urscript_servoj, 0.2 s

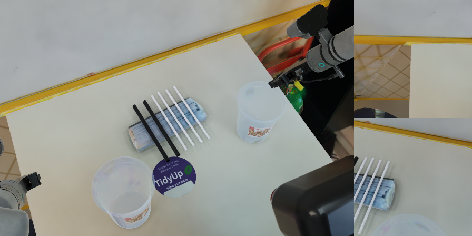R joints 48 51 -135 -88 -86 -49 -168, 451 -252 183, 41 24 -88, 36 -93 -9, 31. L joints -28 -16 132 110 86 32 145, 396 394 267, 57 2 -82, 3 -100 0, 19. Camera 7 233 973, 48 -22 -85, -41 -91 0
servoj([0.8360, 0.8923, -2.3500, -1.5398, -1.5074, -0.8479, -2.9359]) # right
rq_move(131) # right
servoj([-0.4970, -0.2789, 2.3085, 1.9250, 1.4976, 0.5598, 2.5304]) # left
rq_move(181) # left

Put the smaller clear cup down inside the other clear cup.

servoj([0.8232, 0.9154, -2.3653, -1.5357, -1.5310, -0.8283, -2.9311]) # right
rq_move(129) # right
rq_move(177) # left
